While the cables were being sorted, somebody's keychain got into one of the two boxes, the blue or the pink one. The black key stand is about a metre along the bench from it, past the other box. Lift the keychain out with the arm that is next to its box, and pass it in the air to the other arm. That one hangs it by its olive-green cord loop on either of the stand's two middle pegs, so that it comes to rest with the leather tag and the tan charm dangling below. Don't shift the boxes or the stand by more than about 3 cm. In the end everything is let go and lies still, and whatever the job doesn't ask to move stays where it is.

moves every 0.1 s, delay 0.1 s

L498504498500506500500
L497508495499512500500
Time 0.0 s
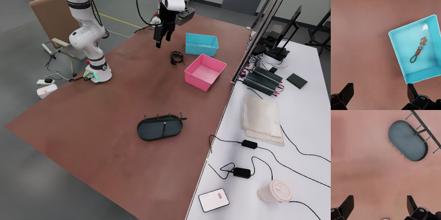C553 R503601419489599500449494414088e408552475 L627609651492599507456503410088e531551707

L494514491498523500493
L492519488498531500493
L489523486497537499488
L487524486497540499495
L485524487497542498490
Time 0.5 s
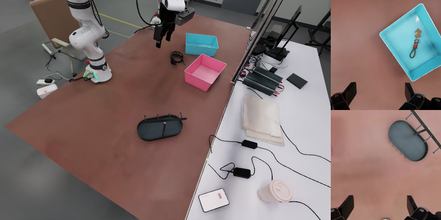C553 R503601419489599500449494414088e408552475 L625615646492599506431499427078e530550707

L483522489498543498495
L482521490498543498490
L481519492498543497495
L482519492498543497490
L482520493498543497495
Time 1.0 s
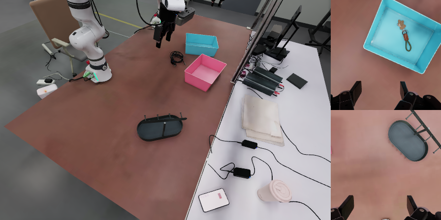C553 R503601419489599500449494414088e408552475 L622625639494600505404496472066e529550706

L483520493498543497492
L483520493498543497500
L483520492498543497493
L483520492498543498500
L483519491498543498494
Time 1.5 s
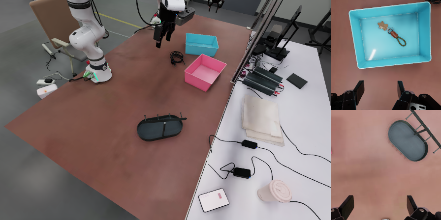C553 R503601419489599500449494414088e408552475 L617635634497600503403496525056e526549706

L483519491498543498500
L483519490498543498495
L483519490498543498500
L484520489498543498500
L485520488498543499500
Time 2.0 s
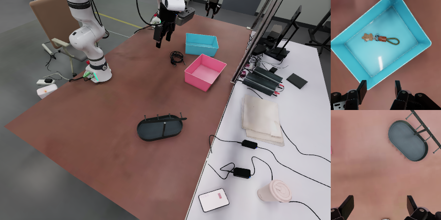C553 R503601419489599500449494414088e408552475 L612643628498600502430497572049e526549705

L485521488498543499500
L486522487498543499500
L487524485499543499500
L488525484499543499500
L489527483499543499500
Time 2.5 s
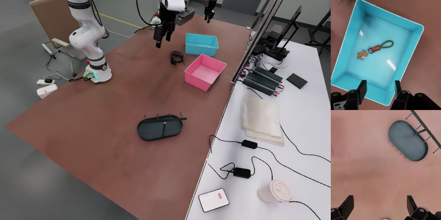C553 R503601419489599500449494414088e408552475 L607651624499600501477499597049e526550704

L490527483499543499500
L490529484500543499500
L491531484500543498500
L491534484500544498500
L491538484500544498500
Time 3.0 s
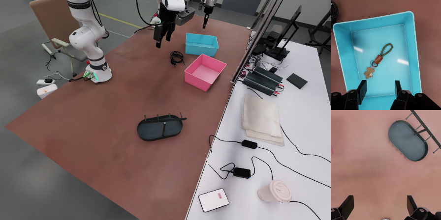C553 R503601419489599500449494414088e408552475 L602662618499600500529501596049e529551702

L491548485500544498500
L492557485500543498500
L494567488499533499500
L499574490498523501500e567536507
L502571492497513502500e561537504
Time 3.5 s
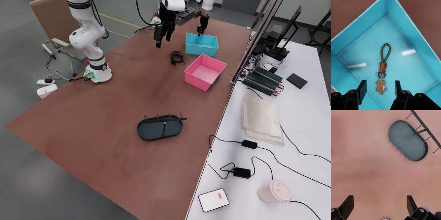C553 R503601419489599500449494414088e408552475 L598680613501600502571497570049e540557700

L501566493497507502500
L501548492497503501500
L502531492
L505512493e518514504
L508501495e511508505
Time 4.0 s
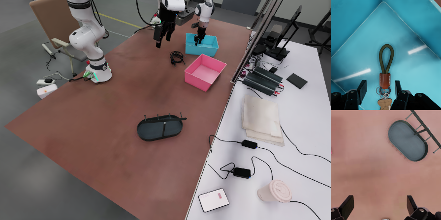C553 R503601419489599500449494414088e408552475 L597703613498600500577501563049e556567700

L507496495
L506495497
L505496498
L504497498
L502498498
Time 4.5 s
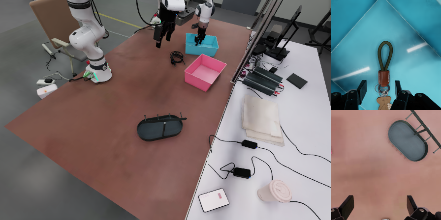C553 R503601419489599500449494414088e408552475 L598702612500600500578500563049e558569701

hold
hold
hold
hold
hold
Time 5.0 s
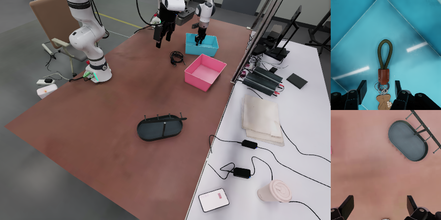C553 R503601419489599500449494414088e408552475 L598702611500600500577500564049e559569701

hold
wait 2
L501509501500500500494
L502517501500500500494
L502523501500500500494
L503525500e519519501
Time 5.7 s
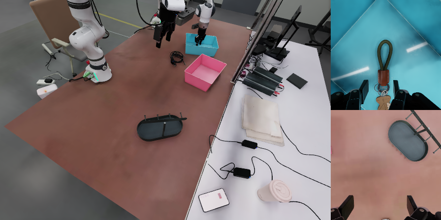C553 R503601419489599500449494414088e408552475 L598704612500600500577500563043e560570701

L503524497e519520502
L502520495
L500516495
L500513495
L500511496e510512503
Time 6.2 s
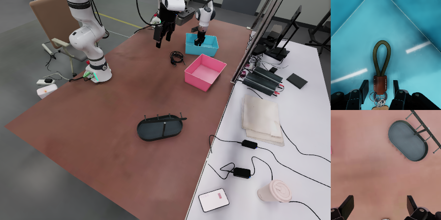C553 R503601419489599500449494414088e408552475 L599711612500600501577499563043e565576702

L500510497e510512504
L499509497
L498507498
L498505498
L498502498
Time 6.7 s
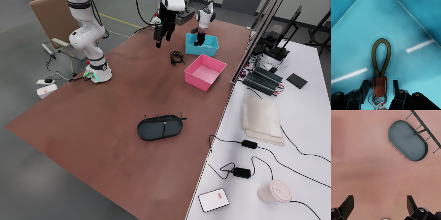C553 R503601419489599500449494414088e408552475 L599714612501600500577499564043e567579702

L498501498
L498501498
L498501499
L498501499
L498501500
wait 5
L499500500500501500460
L500500500500501500460
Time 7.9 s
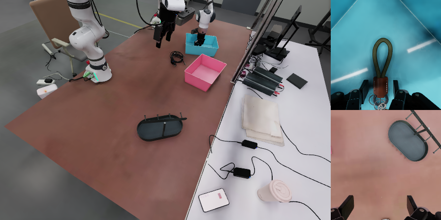C553 R503601419489599500449494414088e408552475 L599715612500600500577500564042e568579702

L499500500500501500460
L499498501500500500476
L500499502500500500478
L500499502500500500478
L499499502500500500478
L499499502
L499499502
L499499502
L499499502
L499499502
L499499501
R506501511502500499500 L499485501500498500490
R511503521504500497500 L499471501500496500490
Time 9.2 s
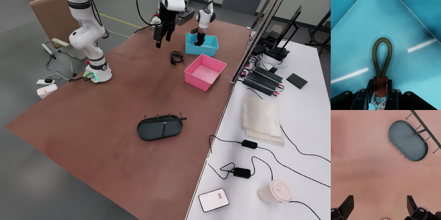C553 R503601419489599500449494414088e408552475 L599714611500600500577500563023e568579703

R521505540507500495494 L500447501501492500490
R529507554510500493494 L500427505502489500490
R534509565512500492489 L499410510504487499490e461452520
R536509570513501491495 L499400512504486498490e453448520
R536509572513501491491 L495399510504482500490
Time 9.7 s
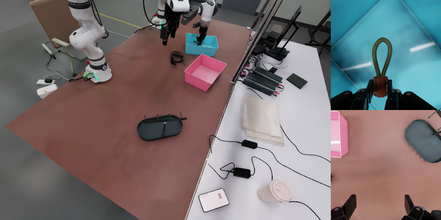C553 R512604434494599510451506413079e409552476 L600695608498600496571504570023e563572708

R535508572513502490495 L493402507503479502490
R534507572513502490491 L489412497500472505490
R533507572513502490495 L488419485498467508490
R531506572514502491491 L486436474495464511490
R530505573514502491495 L485450467493462514490
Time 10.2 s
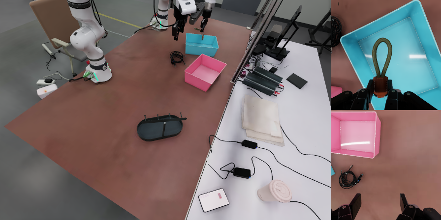C553 R527608460506596526454526415068e410552479 L597663606495600493546508589023e550559713

R531505572514502491491 L483464462491462516490
R532506571514502491495 L483473460490462517490
R532507571513501491491 L483477456489463517490
R534508571513501491495 L482478451488463518490
R535509571514501492491 L481480449489463519490
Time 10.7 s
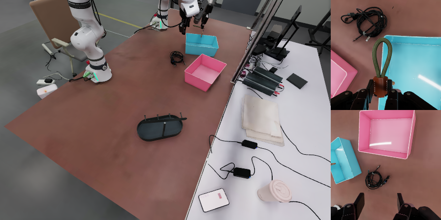C553 R540611487516589542459544420056e411552482 L591653595485596478497522598023e547558712

R537510570514502492495 L480482448490464521490
R538512569514501492491 L480486447491464523490
R538513568513501492500 L480489446491465524490
R538514568513500492493 L481492445491466526490
R538515568512500492500 L481493445492467528490
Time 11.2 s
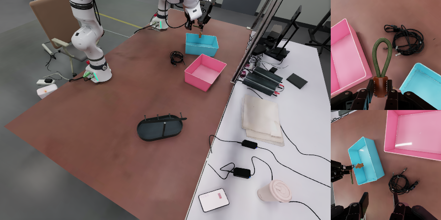C553 R553616513525580555464560429045e416554484 L584648579478588459449525582023e548559710

R536520563510499493495 L482495447492469528490
R534523558508499494500 L483495448493470528490
R529525547506499495500 L486494453493474524490
R527524538505500496500 L489494458494477521490
R522517527503500497500 L492494467495483516490
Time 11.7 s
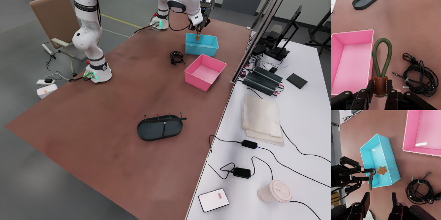C553 R562626535529573562468568435040e425558487 L577647563471577443417510555023e552562706

R518510519503500498500 L495495474497488513490
R514501512503499498500 L498496482498492509490
R511495507502500497500 L500496486498495506490
R509492505502500497500 L501495487497497504490
R508492505502500497500 L501495488497498504490
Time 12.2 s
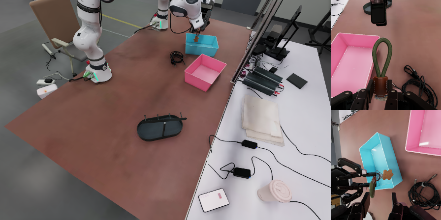C553 R566632540529572563468569435040e430561488 L575646559471573439411502545023e553564704

R507493505502500498500 L500495488498498504490
R507493505502500498500 L500496488498498504490
R506495505 L501496489498499502490
R505497503 L501496490
R503500502 L501496494
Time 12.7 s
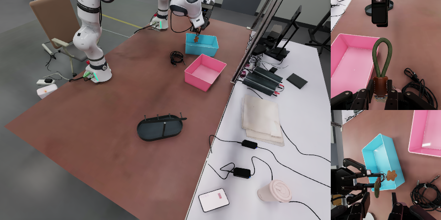C553 R567630541530571564469570436040e430561488 L575646557470572437410500543023e553564703

R502501500 L502498497
hold
hold
L500501502
L499500502
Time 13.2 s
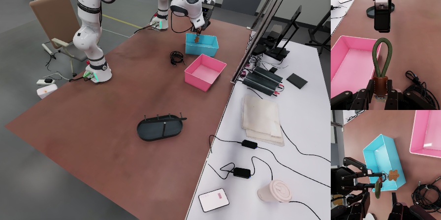C553 R568630541531571564469571437040e431562488 L576645555470571436410500543023e554565702

L498500502
L498500502
L498500502
L498500502
L498500502
L498500502
L498500502
L498500502
L498500502
L499500502
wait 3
R500502503500500500488
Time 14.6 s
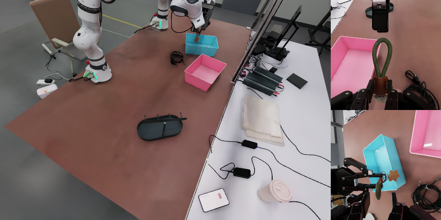C553 R568630541531570564469571437040e431562488 L576645555469571437410500544023e554565702

R502503506500500500488
R503505508500500500489
R504506510
R505507511
R507508511
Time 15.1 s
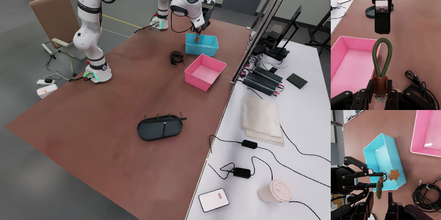C553 R568630542530571564470571436028e431562488 L576645555469571437410500544023e554565702

R507508510
R507506508500500500494
R507505505500500500494
R507503504500501500494
R507502503
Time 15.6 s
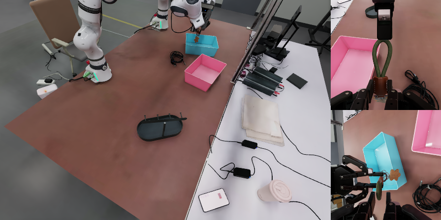C553 R568632544530571564470571436022e432563489 L576645556469571437410500544023e554565702

R507502503
R506502503
R505503503
R504502503
R503502501
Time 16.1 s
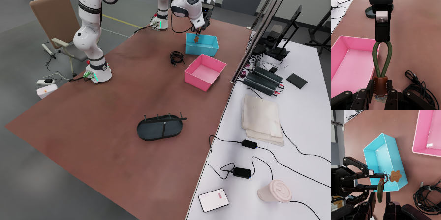C553 R569632545531570564470571436022e432563489 L576645556469571437410500544023e554565702

hold
R500500499500500501478
R499499499499500501478
R498500499499500501479
R498500499499500501493
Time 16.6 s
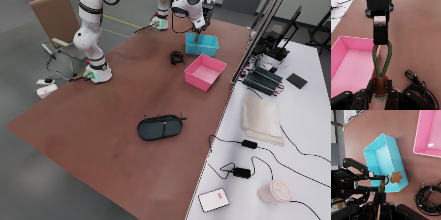C553 R570632545531570564470571437007e433564489 L576645556469571437410500544023e554565702

R498500499500500501493
R498501499500500501493
R498501499
R498500499
R498500498
R498500498
R498500498
R499500498
R499500498
R499500498
R499500498
R499500498
R499500498
R499500498
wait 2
L502500500500499500526
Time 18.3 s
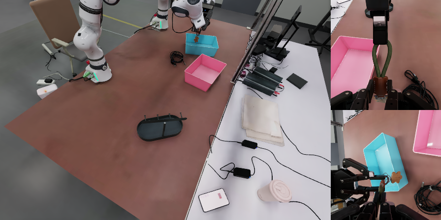C553 R570632545530570564469571437007e433564489 L575645556469571437410500544023e554565702

L502500500500499500526
L502500500500500500526
L501500500500500500517
R500499503 L498501498
R499499505 L496501498
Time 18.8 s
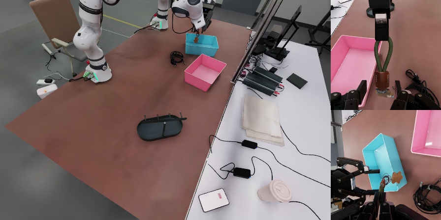C553 R570632544530571564468571437007e433564489 L577645556470571436410500543049e554564703

R499499506 L496501497
R499499506 L496501497
R499499505 L496501498
R500499503 L497501498
L499501499
R501499499
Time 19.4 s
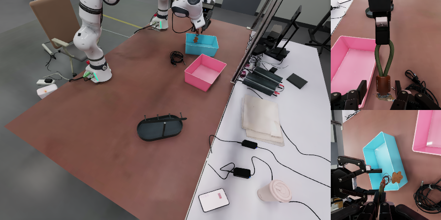C553 R569632545529571564469571437007e433564489 L576645556470571437410500544049e553564702

R501500498
hold
R494500487500504501493 L503496505
R488500475500507503493 L505491510
R478501454501515506493 L509482520
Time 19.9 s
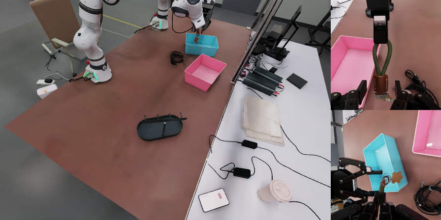C553 R570632544531571564468571437007e432563489 L576645556470571437410500543049e553564703

R470499437502522510493 L513473529
R464499425503530513493 L515466537500500500507
R461498421504534515493 L516464543500500499507
R461499422505537516494 L514467544501501498510
R462500424505538516493 L512470542
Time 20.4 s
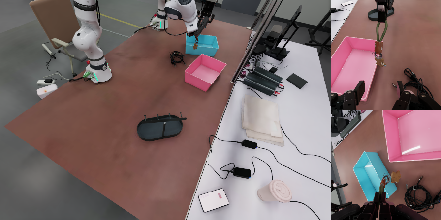C553 R563633521540575553444565449007e422557487 L582636564468570436410499543056e551561710

R464503425505538517493 L509476536501501498505
R466504425504538517494 L508479531
R468505426504537517494 L505485523
R469504426503537517494 L504489518
R471504427503537516494 L501493512
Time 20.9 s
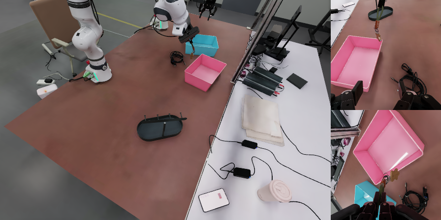C553 R552635492545582536416552486007e409551485 L586627575468570436410498543061e546556717

R471504428504538516494 L500495508
R472504429504538516494 L499496505
R471504429504537516494 L500496505
R471504428504537517494 L500496505
R471504428504537517494 L501495505
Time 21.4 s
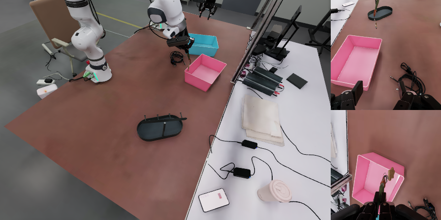C553 R543637464541590517411535529007e404550483 L586627577468570436410498544061e545555717

R472503427504537517494 L501496504
R475503426504537516494 L501498504
R477504423504538516494 L501499502
R480507421504538517494
R482513418504538517494
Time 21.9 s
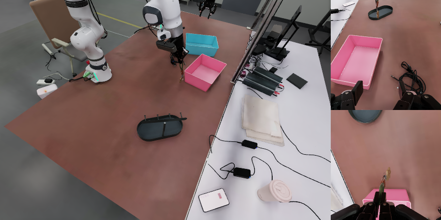C553 R531638437528596504429518568007e404550479 L586626578469571437410500544061e543554718

R485517415504537518494
R486521413503536517494
R486524412503534517494
R487529413502530515494
R486533414502526513494
